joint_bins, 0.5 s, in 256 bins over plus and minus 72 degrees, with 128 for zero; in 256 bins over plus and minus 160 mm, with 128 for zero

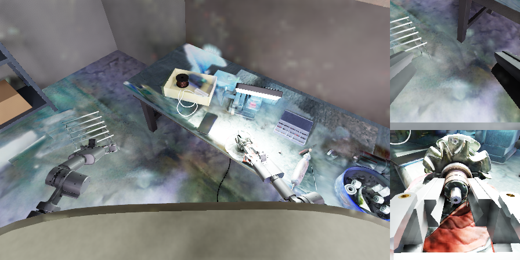R joints -89 65 57 -60 30 -22 -2, 597 -297 56, 92 26 -30, 28 -96 1, 26. L joints -81 -90 105 -100 18 44 -23, 604 412 102, 75 0 -66, 2 -100 2, 78. Torso joints 66. Base. Camera 119 2 865, 59 -3 -80, -3 -100 1

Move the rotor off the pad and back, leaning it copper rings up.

121 138 169 78 129 220 105 0 128 128 128 128 128 128 128 255 128 128 128 128
